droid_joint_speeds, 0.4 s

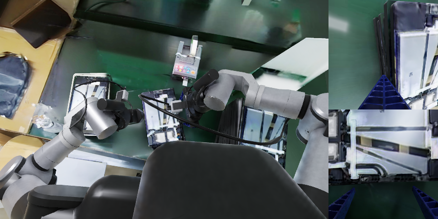R joints -75 -48 85 -98 -88 51 -131, 328 -39 82, -9 39 -91, 97 24 1, 103. L joints -11 48 -26 -126 47 77 31, 286 143 79, 23 -33 -92, 17 -91 37, 0. Camera 134 27 895, 24 2 -97, 7 -100 0

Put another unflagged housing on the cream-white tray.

[-0.01, 0.06, -0.02, -0.01, 0.01, -0.01, 0.04, 0.00, -0.05, -0.07, -0.03, 0.01, -0.02, 0.01, -0.01, 1.00]
